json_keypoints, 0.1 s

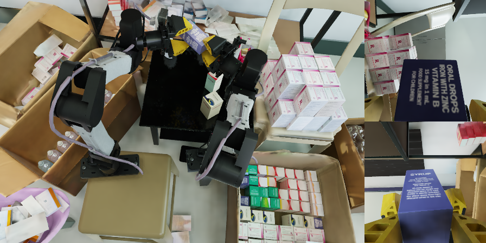R 295 -157 565, 77 64 0, -1 1 -100, 42. L 337 -100 570, 15 -99 -6, -8 -7 99, 81. Camera -245 -14 1202, 41 -7 -91, -9 -100 3
{"right": {"points": [202.6, -234.2, 565.2, 295.0, -157.5, 596.1, 294.3, -156.9, 533.7]}, "left": {"points": [318.4, 18.9, 576.7, 332.7, -103.0, 619.9, 340.6, -96.0, 519.8]}}

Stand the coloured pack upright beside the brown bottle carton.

{"right": {"points": [202.6, -234.3, 565.2, 295.0, -157.6, 592.8, 294.3, -157.0, 537.0]}, "left": {"points": [320.1, 13.8, 577.0, 335.0, -107.9, 621.1, 343.6, -101.0, 520.1]}}
